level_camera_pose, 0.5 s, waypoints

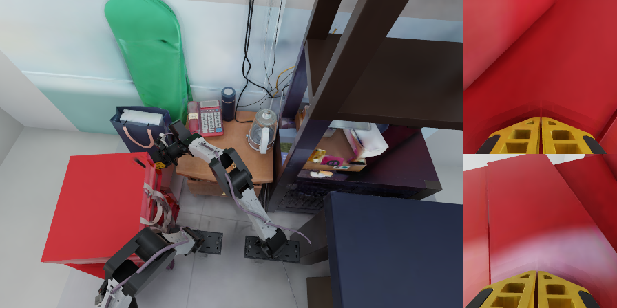R -301 863 410, -84 20 -50, 28 96 -8, 0. L -364 863 47, -55 41 73, -65 -76 -6, 0. Camera 986, 2 88 47, 100 -2 0
R425716353416520450528596492000 L409716262445541573435424494000

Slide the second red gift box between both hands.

R425715338421518441530595489000 L403714261452542577435424501000
